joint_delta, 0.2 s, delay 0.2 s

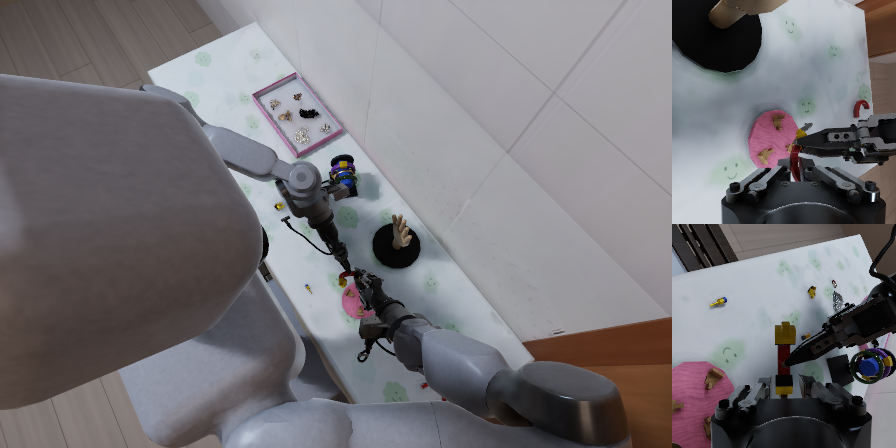R joints 37 59 -131 113 0 3 24, 295 3 121, 7 76 -65, 47 55 70, 29. L joints 38 -32 30 -117 -122 37 -28, 282 22 123, 2 -68 -74, -10 -73 67, 9. Camera 107 -174 1105, 21 31 -93, 83 -56 0

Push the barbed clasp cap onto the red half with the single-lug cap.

R508494494504496498499501 L500500499501500500500491
